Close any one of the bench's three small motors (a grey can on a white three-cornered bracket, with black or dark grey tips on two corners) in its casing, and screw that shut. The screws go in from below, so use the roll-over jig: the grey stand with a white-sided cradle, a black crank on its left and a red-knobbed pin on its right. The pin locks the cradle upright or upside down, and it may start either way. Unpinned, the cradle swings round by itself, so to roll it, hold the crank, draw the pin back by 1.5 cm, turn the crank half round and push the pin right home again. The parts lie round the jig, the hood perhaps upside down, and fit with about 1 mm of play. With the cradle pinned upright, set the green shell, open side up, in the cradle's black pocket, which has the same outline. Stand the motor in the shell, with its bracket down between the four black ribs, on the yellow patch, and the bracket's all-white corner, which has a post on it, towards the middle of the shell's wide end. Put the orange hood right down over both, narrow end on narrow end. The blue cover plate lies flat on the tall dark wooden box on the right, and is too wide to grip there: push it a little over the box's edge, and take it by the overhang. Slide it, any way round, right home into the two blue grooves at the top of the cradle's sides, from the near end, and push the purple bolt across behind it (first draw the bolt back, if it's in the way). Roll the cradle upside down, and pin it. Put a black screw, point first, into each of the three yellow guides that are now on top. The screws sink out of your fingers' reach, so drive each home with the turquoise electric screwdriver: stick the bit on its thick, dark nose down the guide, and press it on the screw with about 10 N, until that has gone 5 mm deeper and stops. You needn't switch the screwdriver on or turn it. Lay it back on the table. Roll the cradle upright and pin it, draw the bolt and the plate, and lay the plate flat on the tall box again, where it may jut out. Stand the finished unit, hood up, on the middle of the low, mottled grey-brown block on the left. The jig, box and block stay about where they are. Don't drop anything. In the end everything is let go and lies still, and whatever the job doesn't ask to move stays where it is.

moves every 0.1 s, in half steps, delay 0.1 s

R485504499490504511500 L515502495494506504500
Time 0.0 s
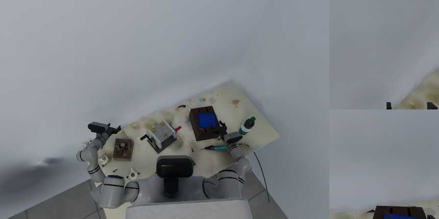C557 R585768398471528592596504529064e581759280 L423767390518559579597501478065e426755295

R471510498480508520500 L531502490487514508500
R460510499479508522500 L538500490484516509500
R463512497479508522500e515496493 L535500491486516510500
R459512496477508524500e524494492 L538500488485516512500
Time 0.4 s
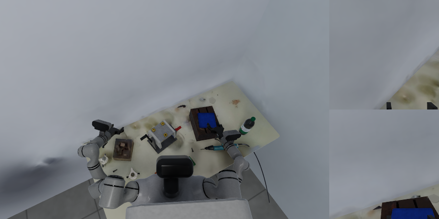C557 R577770398471535589594525522064e580760281 L430768388522567571595503468065e424753299

R468514495476510519500 L540500489485516512500
R458514498478508520488 L545500488485516512488
R448514498479508522488e504502514 L547500487486516510488
R444514497479508524484e508500513 L552500486486518510484
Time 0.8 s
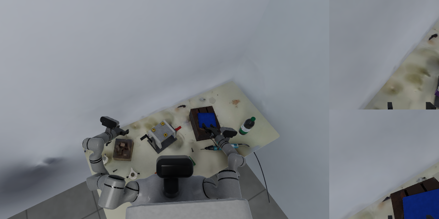C557 R569773397470545584589544508054e581760283 L439768385524576560590505457055e421749306

R451514495478508520490 L552500485486516510491e485472537
R448514496477508522490 L552502485486516510490e485468537
R442512496479508522494e499502525 L550500484485518512494
R442514496479508524495e508498524 L552500485486516510495
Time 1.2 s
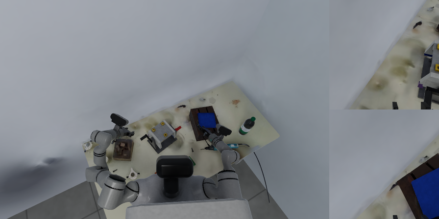C557 R558776396467554578580560493041e580760288 L450769382525584548585506447041e420743314

R450514497479508522500 L554500485486516510500
R450516497477508522500 L554502485486516510500e495458543
R444516495477508524500e500498530 L553500487486518510500e492452542
R450512497479508524500e511496527 L542498489486518510500
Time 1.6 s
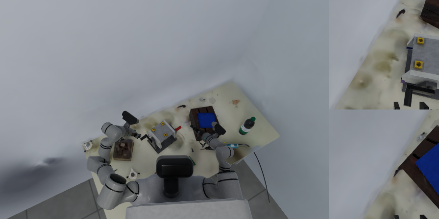C557 R547780395462560571566571476039e579760293 L461770378524590536577505437040e422737324

R462512499480508520500 L540498489486516510500
R477508498487504512500 L524498492492510506500
R477506498489504513500e522494514 L524498494492508504500e489464519
R477506498486506516500e531490515 L524502492490510505500e486456521
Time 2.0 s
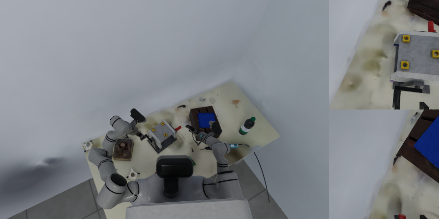C557 R541782395457562566555575464039e580760298 L468770376522594526572502431040e424731330

R481506500487502512500 L520496497494510506500
R487502500493502508500 L511498498496506505500
R488502498494502506500 L511500498494506504500
R488504498493504508500e531488509 L512502496494506504500e493470513
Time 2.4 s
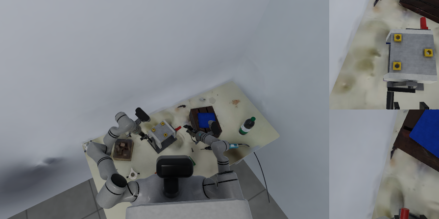C557 R537782394454564562548577457039e584758300 L471770376520596520568502426040e423724334

R485504499492504510500e539486510 L515500495495506502500e490468511
R494504500492502506500 L509498499495504502500
R491504501491502507500 L511498498495504502500
R487502500493502508500 L512500496497506503500
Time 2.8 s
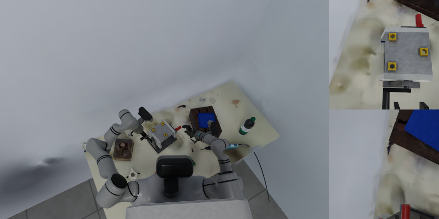C557 R535783394452565559542576451039e588757302 L474770375519597517565500424040e423720336

R494502498e516494502 L508502496e498484506
R496500499e517494500 L503502497e493486502
hold
hold
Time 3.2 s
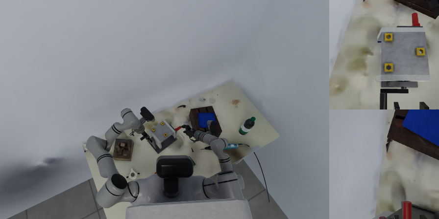C557 R534783394451565559541576450039e589756302 L474770375518597516564500423040e423720336

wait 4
L487524512501500496500
L476548525504500495500
L465562528502498494500
Re519492500 L482538515
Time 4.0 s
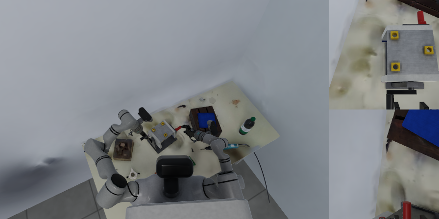C557 R534783394451565559541576450039e589756303 L471777379522596518563500422040e420723333

R489518513e511494504 L483540513501498498500
R483534524 L485546518503500497500
R475534523502500501500 L480550514501498496500
R480518514 L488532509
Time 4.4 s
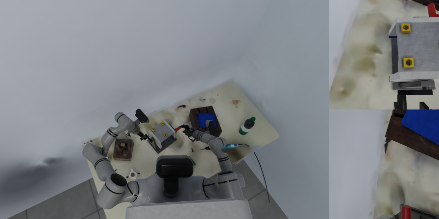C557 R532789398451564559541576451039e590755304 L467786382524595519563500422040e418727329

R483514513e507494511 L496528501
R484514515e511492517 L500528500
R490514516 L501528498
R492508510 L501516498
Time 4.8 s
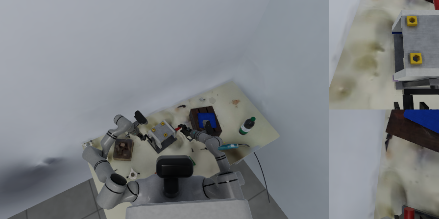C557 R529792400451564559541577451039e589755305 L467791383524595520563500423040e418730327

R491506507 L501514498
R489506507e511492512 L500514500
R489508507e512490513 L501516498
R495506509 L501516498
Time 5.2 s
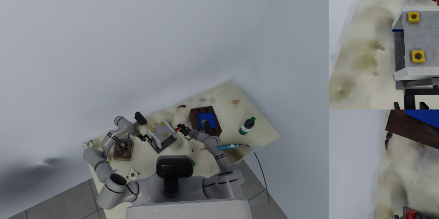C557 R528794402451564559541577451039e589755307 L467793382524595520563500423040e418731326

R493506508 L501516498
R491506507 L500516500
R492504506 L500510500
R495500502 L501504498
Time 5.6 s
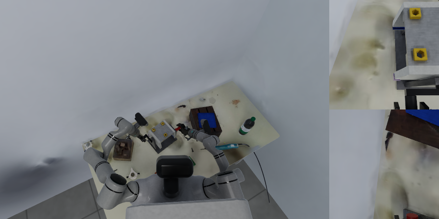C557 R527795403451564559541577451039e589754308 L467795382524595519564500423040e418732325

hold
hold
hold
hold
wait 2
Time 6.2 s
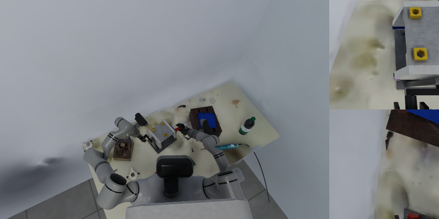C557 R527795403451564559541577451039e589754308 L467796382524595519563500423040e418732325

hold
hold
R500500500500502500462 L500500500500500500461
R500500500500502500462 L500500500500500500461
R499502497500500500475 L500500500500500500474
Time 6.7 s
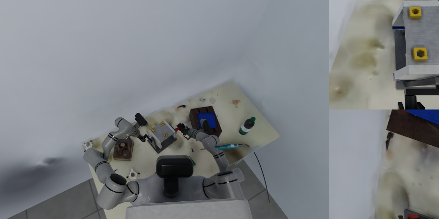C557 R527795403452564559541577450018e589754308 L467796382524595519563500423018e418732325

R496498499500500500483 L497500501500500500483
R496500499500500500483 L497500501500500500483
R498500499500500500483 L497500501500500500483
hold
